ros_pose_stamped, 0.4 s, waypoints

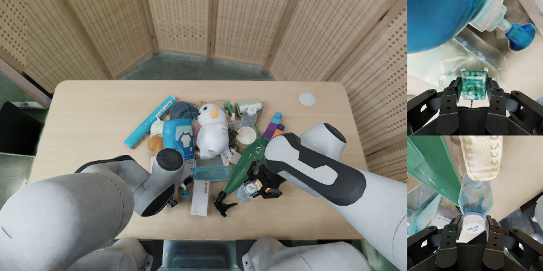R 229 -188 127, -29 48 -83, -86 -51 0, 35. L 213 130 42, -18 21 -96, -79 -62 1, 35. Camera 118 -26 905, 37 0 -93, -1 -100 0
right_pose: {position: {x: 0.2295, y: -0.1884, z: 0.1270}, orientation: {x: -0.830, y: 0.475, z: 0.255, w: 0.145}}
right_gripper: {position: 0.0349}
left_pose: {position: {x: 0.2128, y: 0.1297, z: 0.0424}, orientation: {x: -0.890, y: 0.434, z: 0.127, w: 0.059}}
left_gripper: {position: 0.0354}

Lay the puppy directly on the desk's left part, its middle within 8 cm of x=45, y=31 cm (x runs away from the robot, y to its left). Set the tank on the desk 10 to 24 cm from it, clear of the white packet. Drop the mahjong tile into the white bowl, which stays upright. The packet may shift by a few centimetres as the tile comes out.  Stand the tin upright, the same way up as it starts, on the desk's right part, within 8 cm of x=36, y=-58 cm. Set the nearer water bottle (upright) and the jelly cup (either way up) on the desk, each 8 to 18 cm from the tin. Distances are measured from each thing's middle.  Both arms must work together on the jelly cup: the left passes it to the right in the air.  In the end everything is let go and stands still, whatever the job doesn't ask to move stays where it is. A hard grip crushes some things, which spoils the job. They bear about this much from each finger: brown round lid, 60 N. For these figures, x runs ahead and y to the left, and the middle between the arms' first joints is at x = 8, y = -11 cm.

right_pose: {position: {x: 0.2293, y: -0.1880, z: 0.1266}, orientation: {x: -0.830, y: 0.475, z: 0.254, w: 0.144}}
right_gripper: {position: 0.0000}
left_pose: {position: {x: 0.2118, y: 0.1329, z: 0.0455}, orientation: {x: -0.891, y: 0.433, z: 0.123, w: 0.061}}
left_gripper: {position: 0.0004}
